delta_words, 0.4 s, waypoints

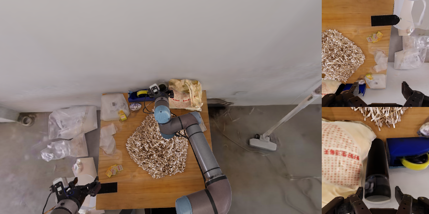R 4 1072 394, -1 71 70, -100 0 -1, 69. L -330 875 -104, 0 89 46, -100 2 -3, 88. Camera 1280, 0 97 25, 100 0 0

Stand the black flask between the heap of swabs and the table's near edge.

R down 15 away 16 tipaway 0 close 1
